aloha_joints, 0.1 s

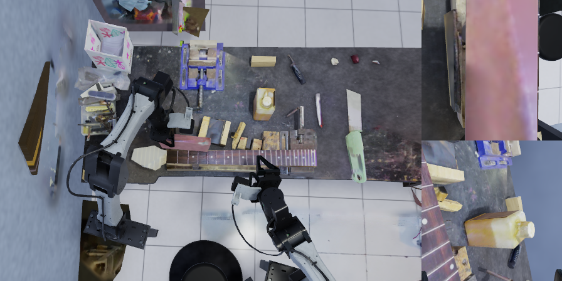R joints 44 66 40 -3 11 -64, 287 -76 211, 76 46 -46, 55 -6 83, 72. L joints -7 115 101 -91 25 70, 315 200 152, -28 -38 -88, -90 -20 38, 29. Camera 57 -2 1333, 24 7 -97, 27 -96 0
[-0.125, 2.004, 1.761, -1.584, 0.430, 1.224, 0.30, 0.773, 1.144, 0.706, -0.054, 0.198, -1.116, 0.74]

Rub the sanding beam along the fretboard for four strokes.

[-0.224, 1.919, 1.708, -1.559, 0.526, 1.057, 0.00, 0.770, 1.258, 0.589, 0.267, -0.044, -1.355, 0.74]
